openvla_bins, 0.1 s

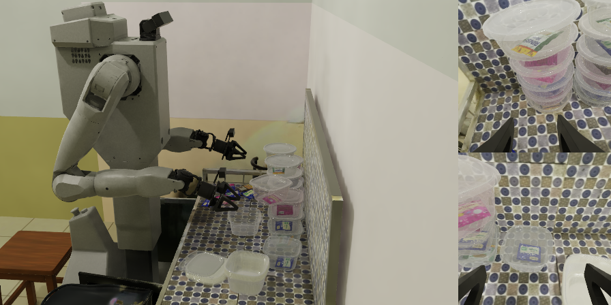R 25 182 1665, 93 38 3, -11 32 -94, 89. L 67 10 2121, 94 33 3, -15 50 -85, 39. Camera 996, 0 -94 -34

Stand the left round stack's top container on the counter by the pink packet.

128 128 128 128 128 128 252 129 127 127 155 137 123 93
